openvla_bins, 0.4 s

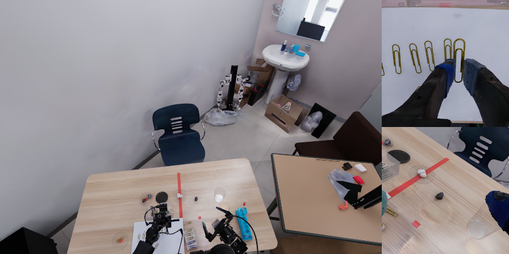R 100 458 1003, -58 -41 71, 71 -68 19, 94. L -143 565 1129, 3 55 84, 99 -10 3, 8. Camera 1281, -3 -67 -74

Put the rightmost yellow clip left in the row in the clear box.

128 128 128 128 128 128 255 103 112 134 129 127 128 8
